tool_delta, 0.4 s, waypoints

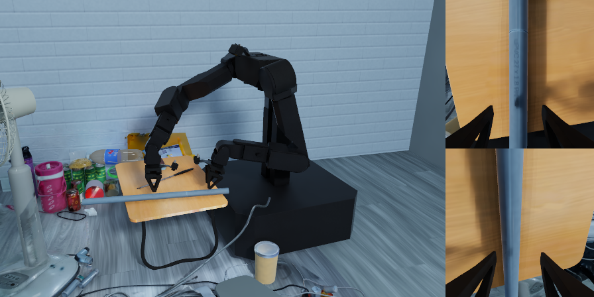R -289 733 1525, 2 98 -18, 18 -18 -97, 51. L -59 734 1568, -37 93 -7, -18 0 98, 55. Base. Camera 790, 0 34 94, 100 0 0

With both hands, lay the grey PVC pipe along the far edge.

R502490531501501501499 L481500531500497500501 B500500500
